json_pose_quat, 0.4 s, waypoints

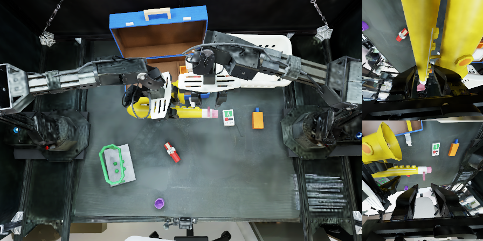R 44 -72 254, -25 -8 -97, -4 -99 9, 34. L 51 22 169, -21 -33 -92, 98 -5 -20, 39. Camera -136 -5 860, 22 2 -98, -1 -100 -2
{"right": {"position": [0.044, -0.072, 0.254], "rotation": [0.043, 0.991, -0.026, -0.124], "gripper": 0.034}, "left": {"position": [0.051, 0.022, 0.169], "rotation": [0.044, 0.700, 0.686, -0.194], "gripper": 0.039}}

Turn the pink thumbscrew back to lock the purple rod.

{"right": {"position": [0.038, -0.079, 0.201], "rotation": [0.024, 0.991, -0.031, -0.124], "gripper": 0.024}, "left": {"gripper": 0.029}}
